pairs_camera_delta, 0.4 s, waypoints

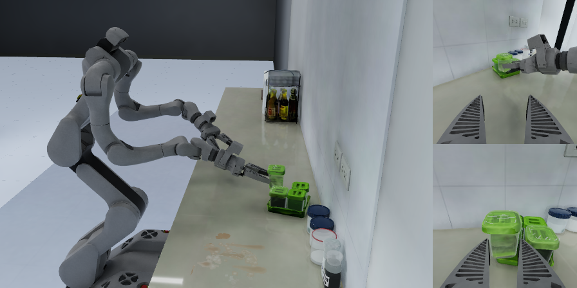R 221 144 1854, 92 38 -6, -19 34 -92, 60. L 51 24 2072, 58 60 -55, -78 21 -59, 91. Camera 873, 0 -94 -34

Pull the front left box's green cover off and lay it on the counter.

R: position x=-81 y=+0 z=+43 rotation rx=-0.5 ry=-23.3 rz=-7.8 grip=-41 | L: position x=+29 y=+25 z=-47 rotation rx=+0.3 ry=+6.6 rz=+2.1 grip=+2
